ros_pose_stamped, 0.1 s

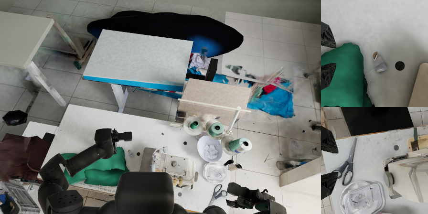R 138 -401 214, 11 29 -95, 94 -35 0, 36. L 404 250 89, 0 1 -100, -99 -15 0, 29. Camera 31 -49 1401, 46 2 -89, 4 -100 0
right_pose: {position: {x: 0.1383, y: -0.4010, z: 0.2137}, orientation: {x: -0.810, y: -0.565, z: -0.130, w: 0.088}}
right_gripper: {position: 0.0362}
left_pose: {position: {x: 0.4042, y: 0.2504, z: 0.0888}, orientation: {x: -0.759, y: 0.651, z: 0.005, w: 0.003}}
left_gripper: {position: 0.0295}

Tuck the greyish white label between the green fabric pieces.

right_pose: {position: {x: 0.1382, y: -0.4010, z: 0.2137}, orientation: {x: -0.810, y: -0.565, z: -0.130, w: 0.088}}
right_gripper: {position: 0.0359}
left_pose: {position: {x: 0.4049, y: 0.2419, z: 0.0881}, orientation: {x: -0.709, y: 0.705, z: 0.002, w: -0.006}}
left_gripper: {position: 0.0303}
